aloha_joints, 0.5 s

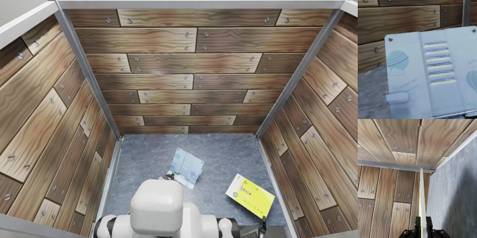R joints -73 9 30 -98 125 5 52, 100 -536 96, 90 -44 1, -4 -10 -99, 7. L joints 20 18 30 -101 0 -3 -3, 380 -3 30, 79 -57 -22, -59 -80 -7, 4. Camera -86 -48 1173, 66 0 -75, 1 -100 0
[0.341, 0.314, 0.532, -1.764, -0.002, -0.060, -0.052, 0.05, -1.280, 0.154, 0.519, -1.717, 2.177, 0.089, 0.899, 0.10]

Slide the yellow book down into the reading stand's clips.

[0.341, 0.314, 0.532, -1.764, -0.002, -0.060, -0.052, 0.00, -1.292, 0.215, 0.557, -1.716, 2.135, 0.123, 0.953, 0.00]
